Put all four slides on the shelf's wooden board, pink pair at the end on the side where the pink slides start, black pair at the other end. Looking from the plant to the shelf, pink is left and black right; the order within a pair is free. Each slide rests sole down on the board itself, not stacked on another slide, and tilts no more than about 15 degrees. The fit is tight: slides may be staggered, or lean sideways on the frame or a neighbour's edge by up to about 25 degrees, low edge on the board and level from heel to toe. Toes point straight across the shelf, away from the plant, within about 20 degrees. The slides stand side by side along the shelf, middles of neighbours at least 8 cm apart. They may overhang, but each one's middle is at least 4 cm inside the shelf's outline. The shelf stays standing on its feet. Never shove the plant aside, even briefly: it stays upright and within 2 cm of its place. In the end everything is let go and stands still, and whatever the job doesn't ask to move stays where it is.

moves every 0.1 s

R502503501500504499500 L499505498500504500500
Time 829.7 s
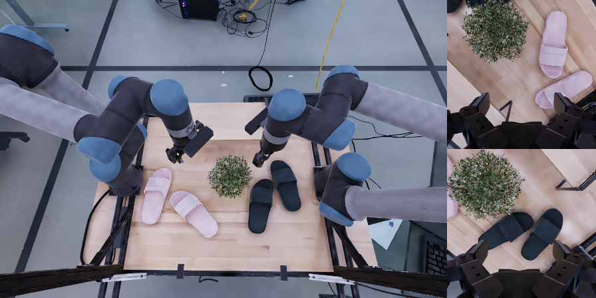C565 R534681327501600497572501570085 L469676330503600497435500424085

R504507501499508499500 L498510495499509499500
R509517502498521497500 L494525489498522498500
R514526504497532496500 L491540483497533496500
R519537505497544494500 L488554477496546495500
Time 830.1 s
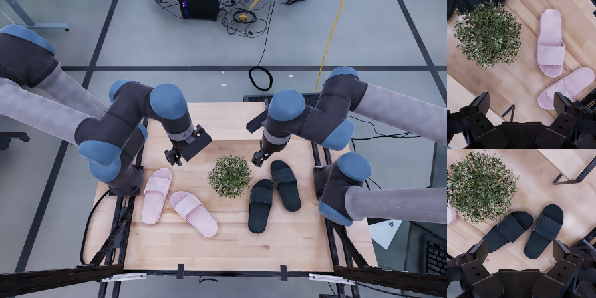C565 R535684328502600496581501559085 L468681327504600495424500435085

R523544506497553492500 L485565472495555493500
R525549507497559490500 L483572469495561491500
R527551507497562489500 L482576467495564490500
R528553507498563488500 L482578467496565488500
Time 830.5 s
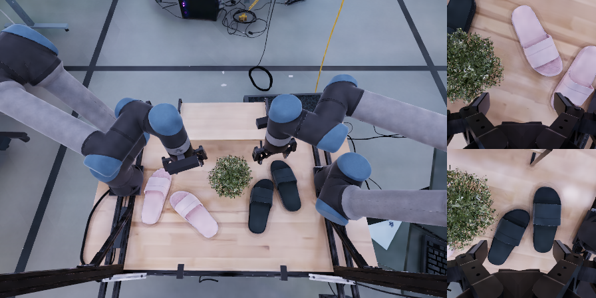C565 R541695329507599492599495516085 L465697320507599489403504477085

R528553507499564487500 L481579466496566487500
R528554507500564486500 L481580467497566485500
R528554506500564485500 L481580466498566484500
R529555506501564484500 L482578468498562484500
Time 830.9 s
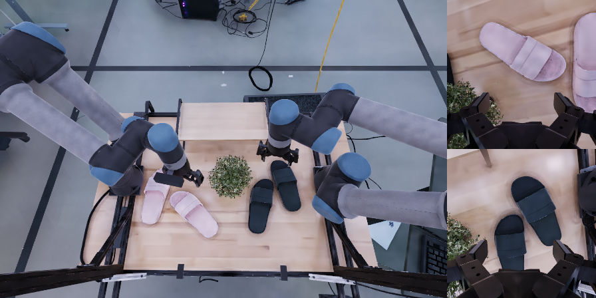C565 R547707331511598486592484464085 L461715312511598481406516531085

R529555506502564483500 L483577469499558484500
R529556506503563482500 L487565476499544488500
R529556506503563481500 L490553482500531491500
R529556505504560481500 L493535489500519495500
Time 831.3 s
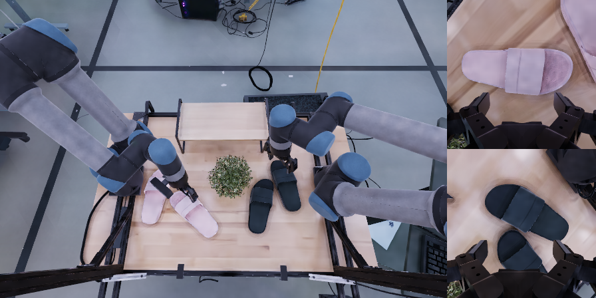C565 R553720333516597481558475423085 L458731306513596475428526564085

R528555504504556482500 L495522494500511497500
R524548501503544485500 L496513497500506499500
R519541499503532489500 L497507499
R513529498502520493500 L497505500
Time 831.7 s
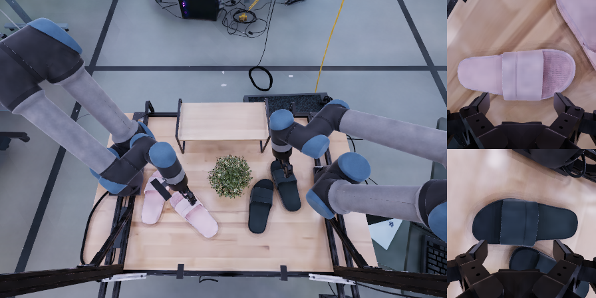C565 R558730334520595477524472407085 L458735304513596474433528568085

R509519498501511496500 L497503500
R506512498500505498500 L498503500
R504507498 L498502500
R503504498
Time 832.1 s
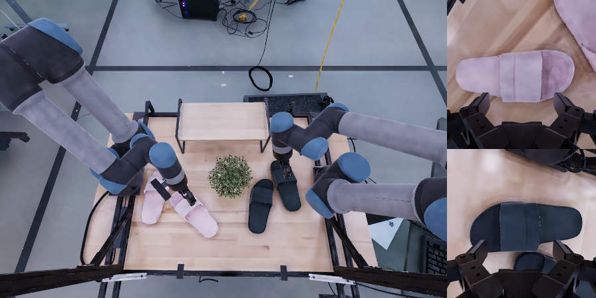C565 R560735334520595476514473405085 L457736304513596474433528569085

R503503498
R502502498
R502502499
hold
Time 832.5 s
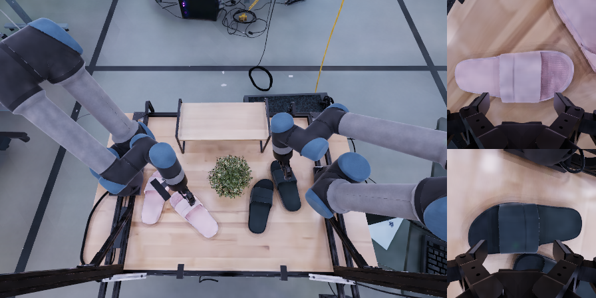C565 R560735333521595476514472405085 L457736304512596474433528569085

hold
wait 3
R500504499 L502504499
R501509498 L503509497
R502520496 L504519494
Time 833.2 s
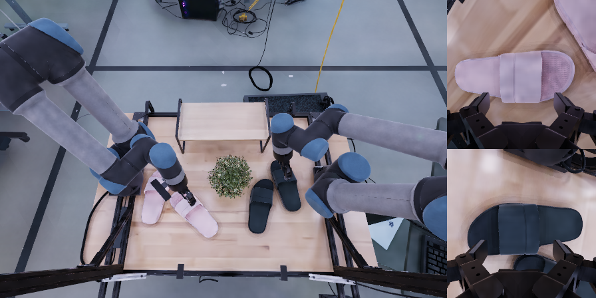C565 R561736333521595475514472405085 L457736304513596474433528569085

R504529494 L505528491500499500500
R505533493 L505533490
R506534492500501500500 L505534490
R505528492 L504529492
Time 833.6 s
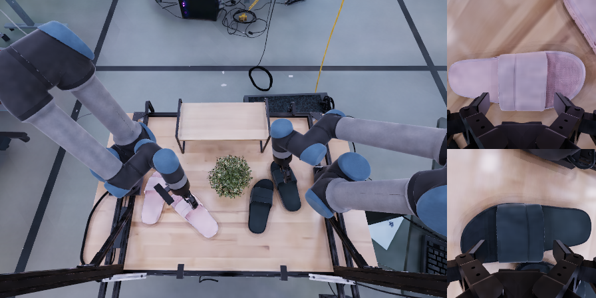C565 R562743332521595476514472405085 L459743302513596474433528568085

R505522493 L503523495
R503515495 L501516497
R502509496 L501510498
R501505498500500500460 L500506499500500500460
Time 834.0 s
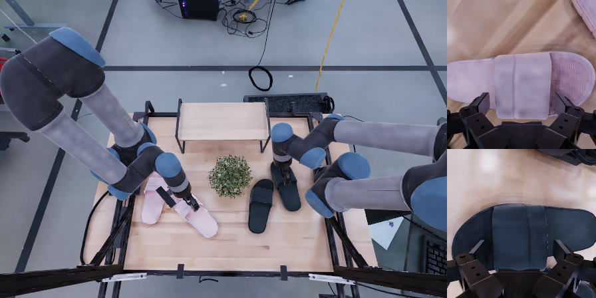C565 R563748331521595475513472405085 L459747301513596474432528568085

R500503498500500500460 L500504500500500500460
R500502499500500500460 L500503500500500500460
L500502500
R500501499500500500460 L500502500500500500460
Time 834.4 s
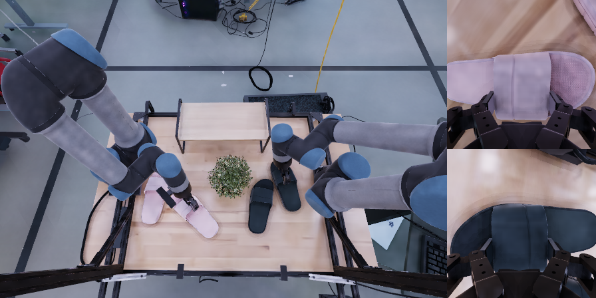C565 R563748331521595476513473405065 L459748300513596474432528568067

R500500499500500500460 L499501501501500500460
R501494501500500500460 L499494501501500500460
R501487502500500500460 L499487502501500500460
R498468504501502499490 L501468512501503500490
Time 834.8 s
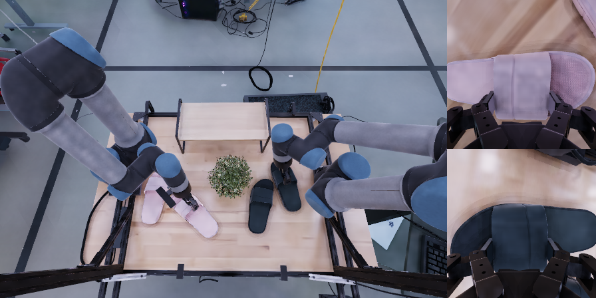C565 R563747331521595475513472405064 L459747301513596474432527568066

R494450505503504499490 L503451520501506500490
R487428506506507499490 L505433535501511500490
R481411505508510499490 L506420548501514500490
R474400507509512499490 L506413560501517500490
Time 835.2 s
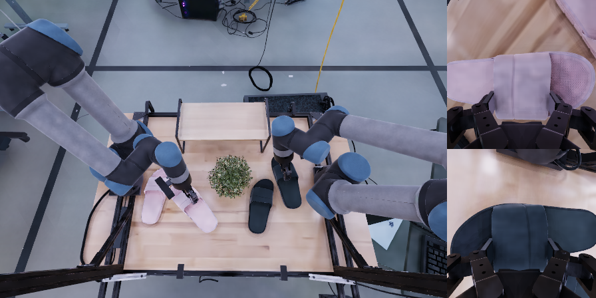C565 R561736332521595477509475404064 L460736306511596475436527573066

R469395509509513499490 L505409569501519500490
R462398521508514500490 L503411577501521500490
R457403532507514500490 L501414583501523500490
R452419551505513501490 L499421589500525500490
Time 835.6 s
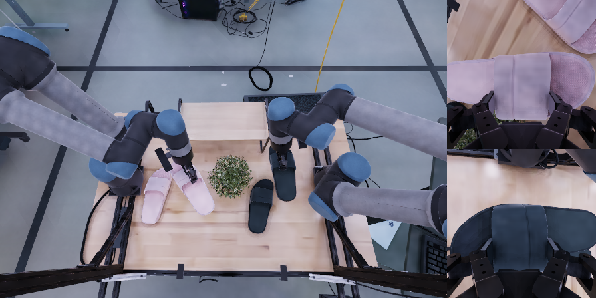C565 R552709336519596482497482402064 L463713325506597475451525584066

R448434566502511501490 L497427594500526500490
R445452580500509501490 L497437600499527500490
R444466589498507501490 L497445604499528500490
R444479595497506501490 L497460609498530500490
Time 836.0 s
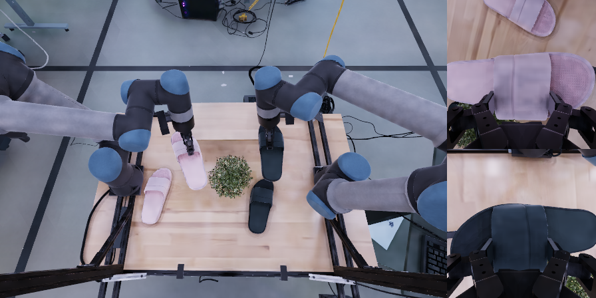C565 R539697354517597481489483402064 L463698348500597474471525592066

R443487598496504501490 L498472612498531501490
R444493599496503501490 L498488607498529501490
R443497600495502502490 L499501602497528501490
R444499600495502502490 L498510580498521500490
